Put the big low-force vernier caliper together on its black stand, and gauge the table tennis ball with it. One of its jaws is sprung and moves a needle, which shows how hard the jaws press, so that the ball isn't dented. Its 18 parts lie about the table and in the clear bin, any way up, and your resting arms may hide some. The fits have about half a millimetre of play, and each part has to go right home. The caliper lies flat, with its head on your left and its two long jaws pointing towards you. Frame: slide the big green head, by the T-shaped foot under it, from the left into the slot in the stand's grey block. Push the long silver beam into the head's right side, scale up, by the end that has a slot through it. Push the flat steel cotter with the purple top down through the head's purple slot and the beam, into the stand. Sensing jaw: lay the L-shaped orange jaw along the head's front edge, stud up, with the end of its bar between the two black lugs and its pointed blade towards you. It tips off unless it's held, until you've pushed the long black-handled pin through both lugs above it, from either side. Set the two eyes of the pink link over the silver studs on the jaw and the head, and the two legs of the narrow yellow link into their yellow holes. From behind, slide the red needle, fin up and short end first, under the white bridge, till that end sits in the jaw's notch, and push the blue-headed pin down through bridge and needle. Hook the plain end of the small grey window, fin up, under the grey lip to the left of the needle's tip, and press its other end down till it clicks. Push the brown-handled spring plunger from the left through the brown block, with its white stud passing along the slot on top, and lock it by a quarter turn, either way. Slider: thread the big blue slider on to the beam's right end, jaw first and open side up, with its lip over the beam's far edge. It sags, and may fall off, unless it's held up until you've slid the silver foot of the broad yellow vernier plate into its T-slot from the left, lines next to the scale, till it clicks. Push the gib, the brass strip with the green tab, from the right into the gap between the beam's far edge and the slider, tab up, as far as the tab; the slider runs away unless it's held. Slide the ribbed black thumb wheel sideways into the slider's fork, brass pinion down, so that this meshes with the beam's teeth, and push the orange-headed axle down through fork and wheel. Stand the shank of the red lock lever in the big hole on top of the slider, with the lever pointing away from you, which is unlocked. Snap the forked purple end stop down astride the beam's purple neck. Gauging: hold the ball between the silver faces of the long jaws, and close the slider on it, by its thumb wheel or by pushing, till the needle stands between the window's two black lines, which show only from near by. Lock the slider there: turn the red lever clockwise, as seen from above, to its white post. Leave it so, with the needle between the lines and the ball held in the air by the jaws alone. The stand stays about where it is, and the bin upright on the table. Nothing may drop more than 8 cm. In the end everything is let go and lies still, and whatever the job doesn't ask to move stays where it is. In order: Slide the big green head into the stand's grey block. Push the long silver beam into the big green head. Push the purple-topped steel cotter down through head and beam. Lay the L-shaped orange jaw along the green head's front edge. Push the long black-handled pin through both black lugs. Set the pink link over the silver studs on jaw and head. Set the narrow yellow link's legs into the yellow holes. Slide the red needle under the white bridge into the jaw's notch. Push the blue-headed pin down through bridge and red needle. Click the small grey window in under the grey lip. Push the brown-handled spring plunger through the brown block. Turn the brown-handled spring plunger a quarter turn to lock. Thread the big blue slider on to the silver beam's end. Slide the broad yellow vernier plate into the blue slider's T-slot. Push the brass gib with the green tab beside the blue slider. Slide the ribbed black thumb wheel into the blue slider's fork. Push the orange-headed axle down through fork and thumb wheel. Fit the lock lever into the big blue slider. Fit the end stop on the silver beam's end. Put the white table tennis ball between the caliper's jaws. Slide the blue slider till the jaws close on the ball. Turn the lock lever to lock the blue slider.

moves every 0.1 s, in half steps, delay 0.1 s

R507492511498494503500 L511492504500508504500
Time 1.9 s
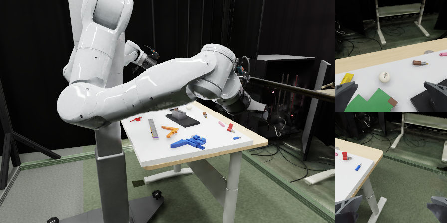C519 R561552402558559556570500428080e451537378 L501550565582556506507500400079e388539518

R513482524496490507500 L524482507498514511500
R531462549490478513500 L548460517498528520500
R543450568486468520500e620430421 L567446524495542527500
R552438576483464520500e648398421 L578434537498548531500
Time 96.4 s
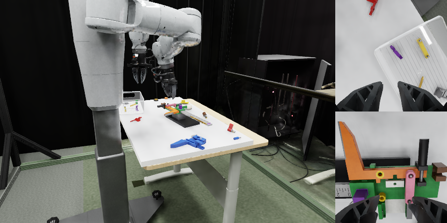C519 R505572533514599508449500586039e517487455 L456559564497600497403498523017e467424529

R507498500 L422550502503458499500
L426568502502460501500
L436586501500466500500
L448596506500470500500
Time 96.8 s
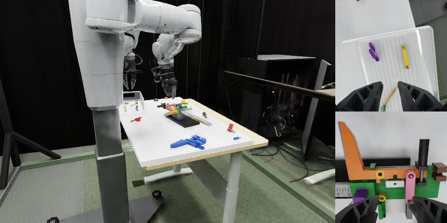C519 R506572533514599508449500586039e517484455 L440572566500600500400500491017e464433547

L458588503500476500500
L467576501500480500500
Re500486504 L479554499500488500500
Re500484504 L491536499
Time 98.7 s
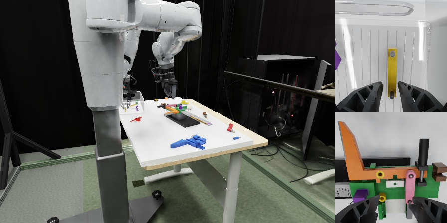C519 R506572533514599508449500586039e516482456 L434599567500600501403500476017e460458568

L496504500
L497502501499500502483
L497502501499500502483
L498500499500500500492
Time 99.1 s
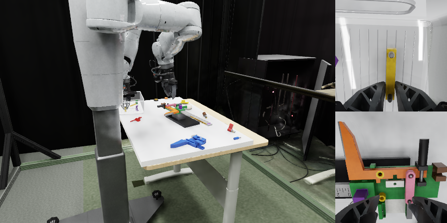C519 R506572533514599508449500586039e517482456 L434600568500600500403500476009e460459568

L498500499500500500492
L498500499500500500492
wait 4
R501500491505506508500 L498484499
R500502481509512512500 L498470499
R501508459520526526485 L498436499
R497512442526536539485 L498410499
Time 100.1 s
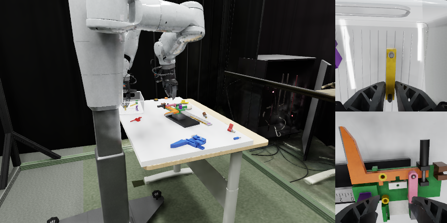C519 R506572530508599513456492589036e520483449 L434595567500600500403500476009e460454566

R501514424527542549491 L506406494499498497492
R496514421527544556500 L512412488496496495492
R499516416522546560500 L522434471490492489492
R502516415518544562500e480564343 L533454461488488486492
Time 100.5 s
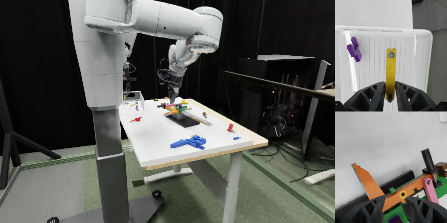C519 R505574516480592534492464593025e527492420 L436578564503600497403502474009e460438557

R504516416515542565500e465558360 L549472434486474489492
R501516417514542567500 L565484415485460491492
R506518417508538568500 L579492396474464485492
R505520414504532570500 L582494391467468480492
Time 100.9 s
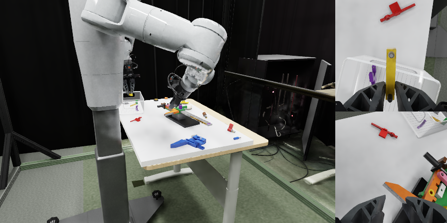C519 R504576498449566555542464583025e520502393 L449573548516598485413506450009e455432556

R509522419502528567500 L582496391462474475492e453520547
R508522421500524566500 L580496390459484468492e449542565
R507520434499518556500e473540486 L583496393459488468492
R505522445497512545500e476538497 L579498396459490468492
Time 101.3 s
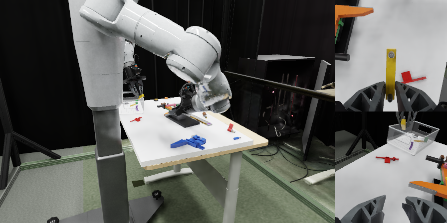C519 R504577485434539565565485575025e515507386 L464572528536587465422507437009e448438564

R503512467499508529500 L580498394457492467492
R503510479499504518500 L577500395456492469492
R501504491499502509500 L578502398457494467492
R501504498 L576504396457494467492e476656532
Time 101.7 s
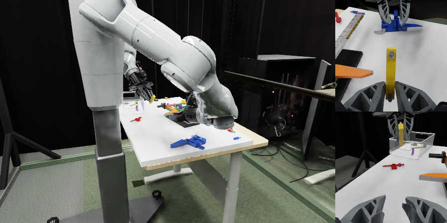C519 R505579478431526567570500572025e513511386 L481571506556561445427505432009e441459576

L566512409461494472492e512644507
L556518422465496477492
L537540438474500485492
L524558456483500490492
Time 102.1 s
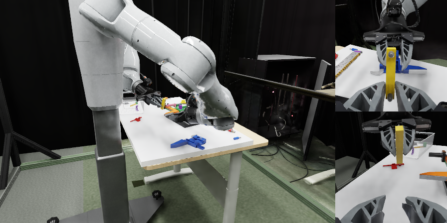C519 R505580478431526567570501572025e512511386 L495573489568532434430501428009e444486577

L512570477491500495492
L502574489
L498556496
L497536498e486532492
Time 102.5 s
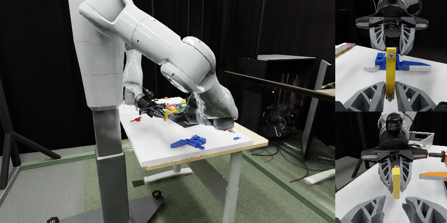C519 R505580478431526567570501571025e512512386 L498586485569526433430500428009e451501571

L499516497e484518500
L500506500
hold
hold
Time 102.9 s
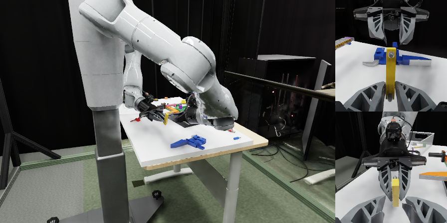C519 R505580478431526567570501571025e512512386 L498589485569526432430500428009e449504570

hold
R490502508501500498500
R481504519500500496500
R473506526
R467508527
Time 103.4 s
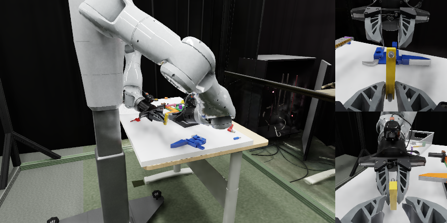C519 R503580481432527568570499571025e512512386 L497589485569526432430500428009e449504570

R473508518
R481506512
R491506504500500500493
R495502501500500500493
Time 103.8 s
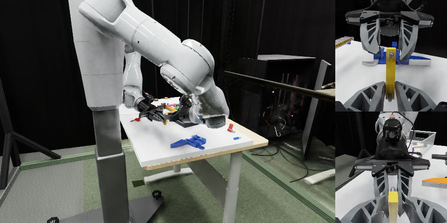C519 R499581485432527568570499571024e512513387 L497589485569526432430500428009e449504570

R497502498500500500478
R499502497498500499481
R499502497500500500492
R501500498500500500492
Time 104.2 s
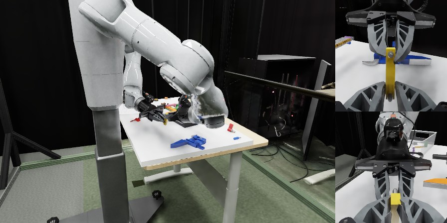C519 R498582485432527568570499571009e512513387 L497590485569526432430500428009e449504570

R501500498500500500492
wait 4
L500500500500500500514
hold
L500500500500500500511
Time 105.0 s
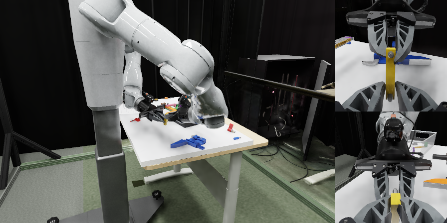C519 R498582484432527568570499571009e512513387 L497589485569526432430500428020e449504570

hold
hold
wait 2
L489496510
L479492520
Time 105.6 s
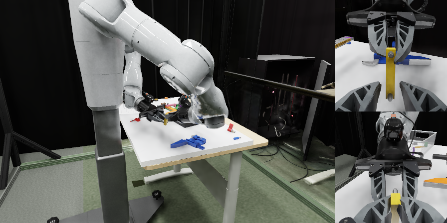C519 R498582484432527568570498571009e512513387 L497589485569526432430500429022e448503571

L476478537504500505500e450466533
L478460545508500507500e439442540
R500486500 L502440550510496511518
R500470500 L517432545516498516518
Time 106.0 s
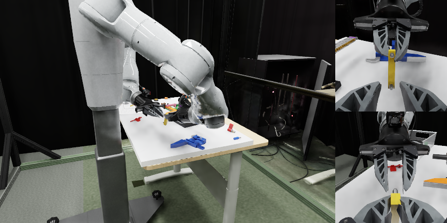C519 R498581484432528568570499571009e512512387 L492584492567532433430499429025e439495576

R502448515502498480492 L531438554522498522510
R508430530504498463492 L538450565527498528500
R509432543506494448492 L550468588537498536500
R510452546505490438492 L560478606543496545500
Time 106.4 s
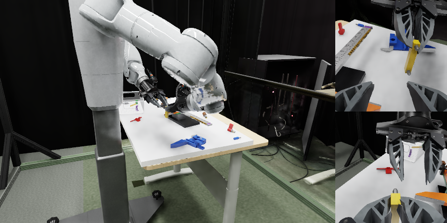C519 R499572488437540567568486572009e513507382 L496576505557558442431496428039e430475581

R508468554503486432492e510486503 L566482615549496546500
R510480557501484428492e514496520 L568486616553498548500
R504484563501480428492 L567488613551498547500
R504488563498476429492 L566490607549498543500
